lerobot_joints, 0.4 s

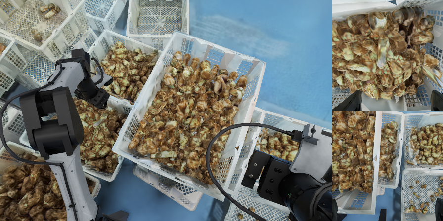R joints -12 77 98 -84 -5 -10, 272 -191 687, 47 0 -88, -1 -100 0, 98. L joints 29 141 104 -55 0 38, 391 371 324, -3 -1 -100, -16 -99 2, 67. Camera 160 3 1119, 34 11 -93, 33 -94 1
{"right_j1.pos": -12.2, "right_j2.pos": 76.6, "right_j3.pos": 97.6, "right_j4.pos": -83.9, "right_j5.pos": -5.5, "right_j6.pos": -10.2, "right_grip.pos": 100, "left_j1.pos": 29.0, "left_j2.pos": 141.1, "left_j3.pos": 104.1, "left_j4.pos": -54.9, "left_j5.pos": -0.3, "left_j6.pos": 38.3, "left_grip.pos": 68}

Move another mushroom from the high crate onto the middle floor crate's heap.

{"right_j1.pos": -12.2, "right_j2.pos": 76.6, "right_j3.pos": 97.6, "right_j4.pos": -83.9, "right_j5.pos": -5.5, "right_j6.pos": -10.2, "right_grip.pos": 100, "left_j1.pos": 21.7, "left_j2.pos": 126.3, "left_j3.pos": 104.8, "left_j4.pos": -68.0, "left_j5.pos": 0.4, "left_j6.pos": 22.7, "left_grip.pos": 76}
